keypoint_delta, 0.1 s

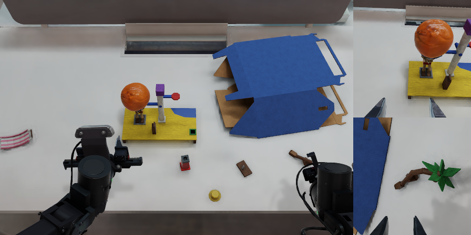R 337 754 307, 23 69 69, 34 60 -72, 26. L -163 684 368, 2 36 93, 100 -6 0, 43. Camera 867, -1 85 53, 100 1 0

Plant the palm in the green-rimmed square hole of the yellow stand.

R509496516502520485487518479 L516491516495508497504506497
